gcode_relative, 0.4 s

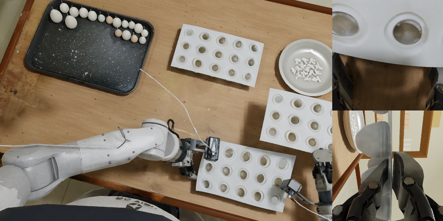R 405 -434 140, 94 34 3, -3 0 100, 3. L 301 -111 17, 0 -61 -80, -99 -13 10, 101. Camera 144 -45 1119, 26 7 -96, 25 -97 0

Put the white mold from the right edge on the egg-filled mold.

T1 G91 G1 X0.0 Y0.0 Z0.0 A0.0 B0.0 C0.0 S0.0
T2 G91 G1 X0.9 Y-47.5 Z0.5 A-1.4 B-0.2 C0.0 S100.1
